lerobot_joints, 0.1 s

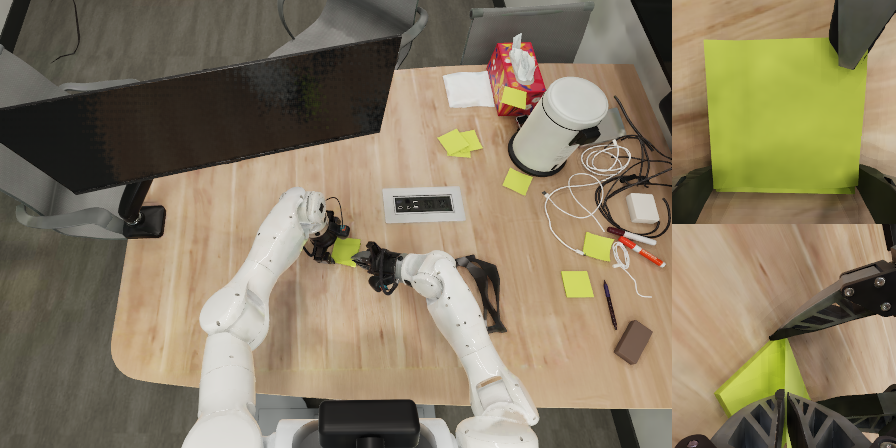R joints -73 -64 63 -88 -49 -33 43, 476 -24 47, 36 72 -59, 44 43 79, 1. L joints 32 -79 -31 -43 17 9 -77, 514 38 15, -7 -33 -94, -97 22 0, 75. Camera 67 49 1164, 42 -1 -91, 0 -100 1
{"right_j1.pos": -73.1, "right_j2.pos": -64.4, "right_j3.pos": 63.5, "right_j4.pos": -87.6, "right_j5.pos": -48.9, "right_j6.pos": -33.5, "right_j7.pos": 43.2, "right_grip.pos": 1, "left_j1.pos": 31.5, "left_j2.pos": -79.2, "left_j3.pos": -30.5, "left_j4.pos": -42.8, "left_j5.pos": 17.1, "left_j6.pos": 9.5, "left_j7.pos": -77.0, "left_grip.pos": 94}

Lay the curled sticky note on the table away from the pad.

{"right_j1.pos": -74.2, "right_j2.pos": -60.2, "right_j3.pos": 66.8, "right_j4.pos": -94.9, "right_j5.pos": -42.8, "right_j6.pos": -31.7, "right_j7.pos": 49.6, "right_grip.pos": 0, "left_j1.pos": 31.3, "left_j2.pos": -79.0, "left_j3.pos": -30.4, "left_j4.pos": -42.5, "left_j5.pos": 17.6, "left_j6.pos": 9.7, "left_j7.pos": -76.9, "left_grip.pos": 88}
